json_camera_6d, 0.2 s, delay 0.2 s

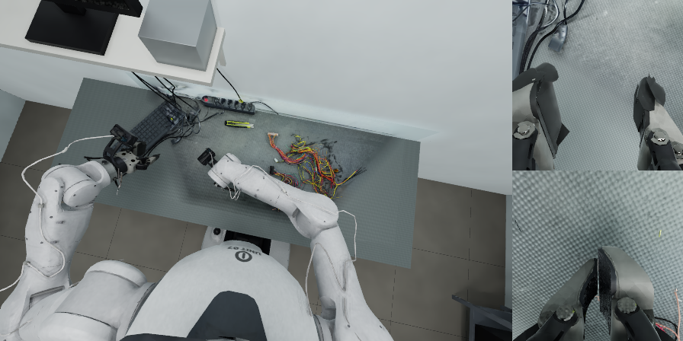R -134 2 851, -15 0 99, 66 -74 10, 0. L -394 -69 682, 38 -44 81, 83 56 -8, 50. Camera 900, 0 -14 -99
{"right": {"position": [-0.134, 0.002, 0.851], "rotation": [-0.734, -0.670, -0.110, 0.662, -0.742, 0.104], "gripper": 0.000}, "left": {"position": [-0.394, -0.069, 0.682], "rotation": [0.416, -0.703, -0.577, 0.828, 0.555, -0.080], "gripper": 0.050}}

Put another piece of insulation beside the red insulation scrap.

{"right": {"position": [-0.205, 0.051, 0.862], "rotation": [-0.797, -0.589, -0.132, 0.578, -0.808, 0.117], "gripper": 0.000}, "left": {"position": [-0.394, -0.069, 0.682], "rotation": [0.416, -0.703, -0.577, 0.828, 0.555, -0.080], "gripper": 0.050}}
